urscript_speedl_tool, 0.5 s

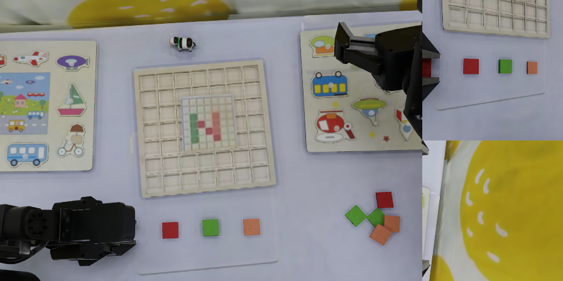R 221 621 311, -14 59 80, 98 -1 18, 107. L -133 795 43, 50 87 1, 3 0 -100, 24. Camera 837, 0 97 23, 100 0 0

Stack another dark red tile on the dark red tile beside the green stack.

speedl(in_tool([0.000, 0.000, 0.000, 0.00, 0.00, 0.00]), a=5) # right
rq_move(0) # right
speedl(in_tool([0.044, -0.003, 0.027, 0.01, -0.01, -0.01]), a=5) # left
rq_move(214) # left
